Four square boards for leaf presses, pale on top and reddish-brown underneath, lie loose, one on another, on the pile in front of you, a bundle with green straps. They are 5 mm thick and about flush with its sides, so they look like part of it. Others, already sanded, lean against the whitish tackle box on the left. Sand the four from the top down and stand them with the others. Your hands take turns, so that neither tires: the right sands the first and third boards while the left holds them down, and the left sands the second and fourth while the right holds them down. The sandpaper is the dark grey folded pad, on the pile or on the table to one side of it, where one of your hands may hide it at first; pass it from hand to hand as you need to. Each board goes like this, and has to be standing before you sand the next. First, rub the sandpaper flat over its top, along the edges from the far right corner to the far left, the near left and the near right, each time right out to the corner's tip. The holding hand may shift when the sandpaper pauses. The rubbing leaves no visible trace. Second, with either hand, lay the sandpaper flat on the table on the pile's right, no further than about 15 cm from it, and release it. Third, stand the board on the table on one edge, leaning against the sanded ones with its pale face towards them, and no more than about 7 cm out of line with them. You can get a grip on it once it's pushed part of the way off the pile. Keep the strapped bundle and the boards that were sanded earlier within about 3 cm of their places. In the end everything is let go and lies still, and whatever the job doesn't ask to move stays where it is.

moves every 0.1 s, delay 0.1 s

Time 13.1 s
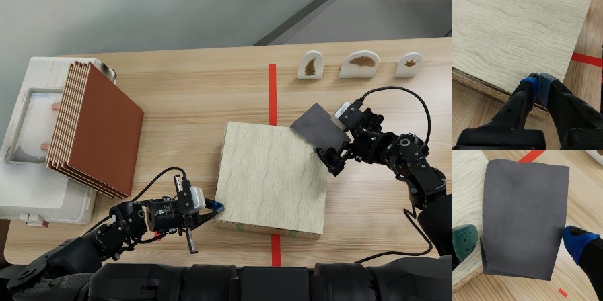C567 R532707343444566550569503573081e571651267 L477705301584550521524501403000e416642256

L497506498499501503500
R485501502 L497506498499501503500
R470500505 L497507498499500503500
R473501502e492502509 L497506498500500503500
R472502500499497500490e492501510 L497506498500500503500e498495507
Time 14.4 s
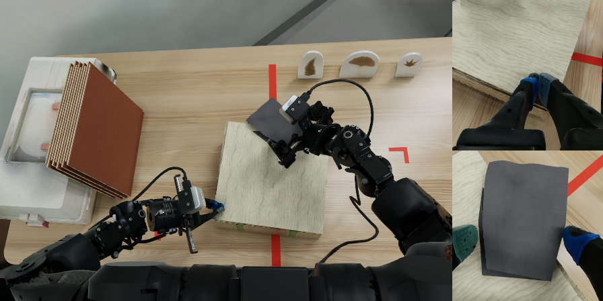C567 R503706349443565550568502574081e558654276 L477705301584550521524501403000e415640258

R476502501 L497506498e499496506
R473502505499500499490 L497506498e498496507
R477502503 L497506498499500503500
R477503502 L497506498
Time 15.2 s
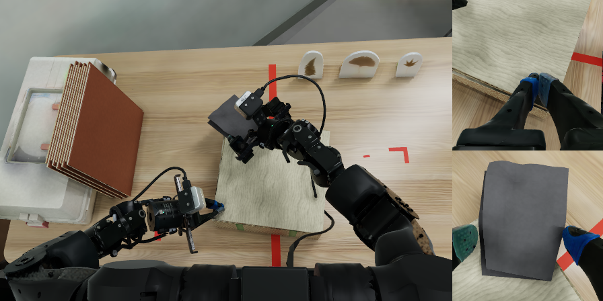C567 R484706352443566548566503575081e543654283 L477705301584550521524501403000e415639259

R477502503 L497506498
R491502500503499497490 L497506498
R504503502507500494490 L498506498
R502501486505499496490 L498506498
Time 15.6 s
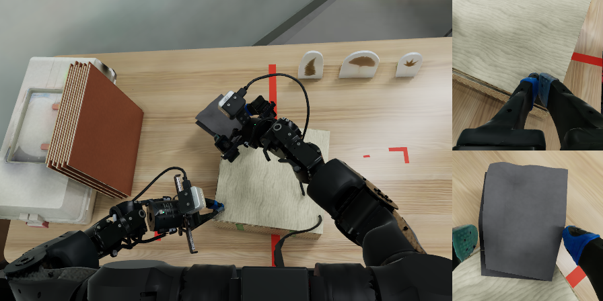C567 R477707353445567551565496576081e537653284 L477705301584550521524501403000e415639259

R500502469501498499490 L497506498
R498503472 L497506498
R496502470499497501490e517506489 L497506498
R498502465499497500490e520506486 L498506498
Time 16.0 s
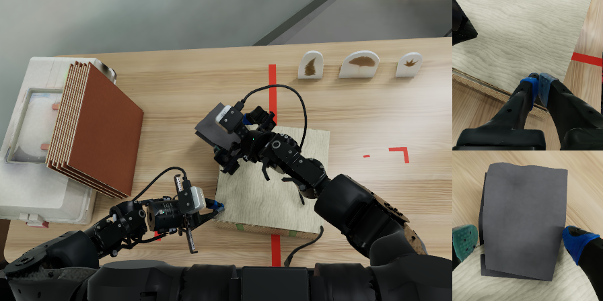C567 R477706345445566552564493577081e542657279 L477705301584550521524501403000e415639259

R498503470498497500490 L497506498
R497503468497497501490 L497506498
R498502465498497501490 L497506498
R498504470498497501490 L498506498
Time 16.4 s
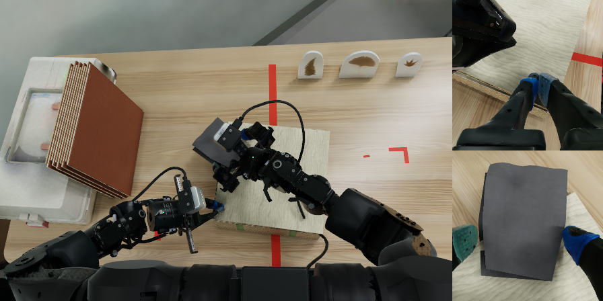C567 R475706333443566549560493579081e547658275 L477705301584550521524501403000e415639259

R499503484 L497506498
R502503495 L497506498
R503503497 L485498500
R503503497 L472490502
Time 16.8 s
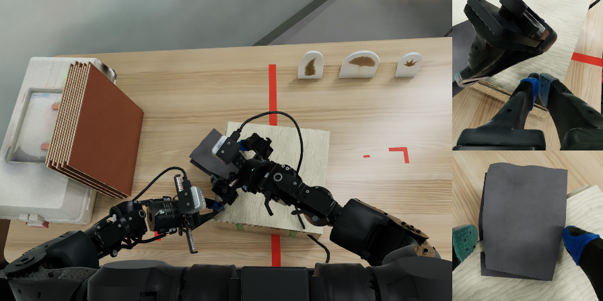C567 R474706330442566548559494581081e548659273 L476705301584550521524501403000e414638259

R503503497 L465484504
R503503497 L473479515500499499500
R503502498 L480476525501498497500
R502502498 L489480522502498497500
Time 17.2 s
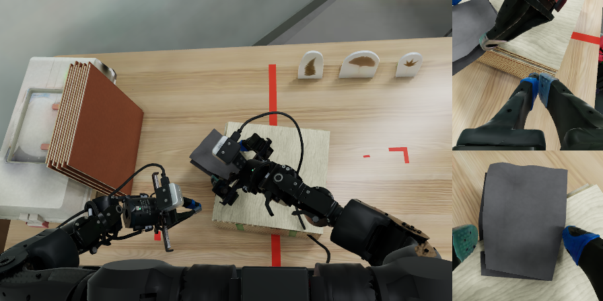C567 R475706329441566548559494581081e548659273 L463701304581556519523500403000e412633259

R502502499 L499487527502496498500
R502502499 L508491535501495498500
R501502499 L511490542502495498500e508508521
R501502499 L510490541501496498500e509506524
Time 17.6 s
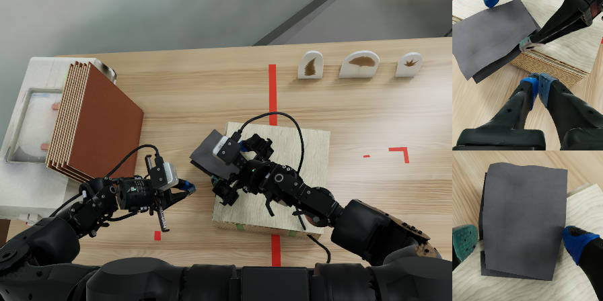C567 R475706329441566548559495580081e549659272 L463700316578558524529501404000e413634263

R501502500 L509493540500496499500
R501502500 L511492539501496498500
R501502499 L511492539501496498500
L510492540500496499500
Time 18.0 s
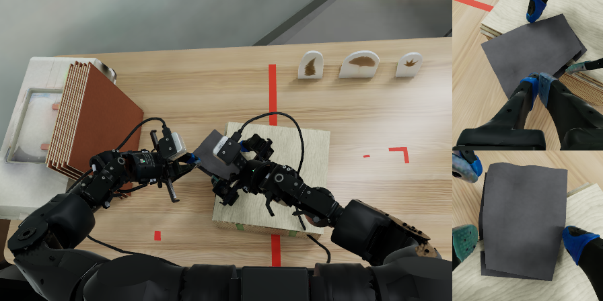C567 R475707329441566547559495580081e549659273 L465700330575560528535501406000e418637273

R501502500e502498504 L509492539501496499500
Re502497505 L511493538501496499500
L513495538500496499500
L513494530501497499500
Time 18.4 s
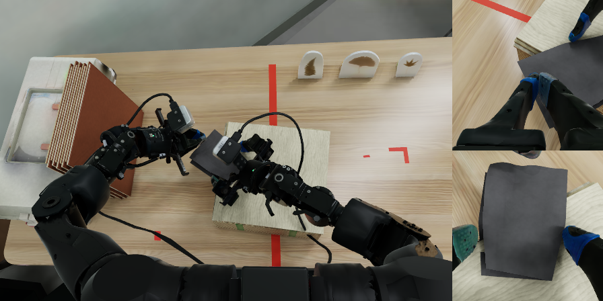C567 R475707329441566547559495580081e549659273 L469700344571563532541500409000e425637283

L522498518
L528502510
L527500504500501496500
L523499503501500496500
